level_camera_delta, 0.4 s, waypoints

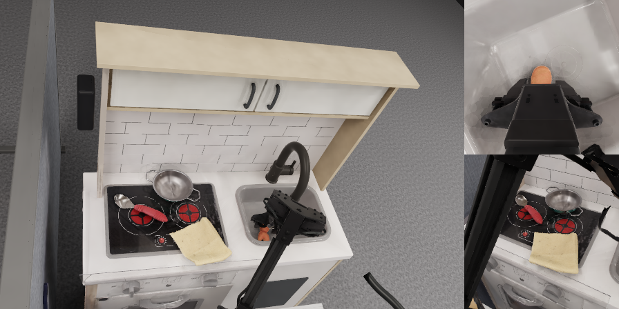R 345 925 603, 6 93 36, 99 0 -17, 42. Camera 885, 20 73 66, 97 -26 0

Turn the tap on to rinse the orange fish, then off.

R502474478501481499501
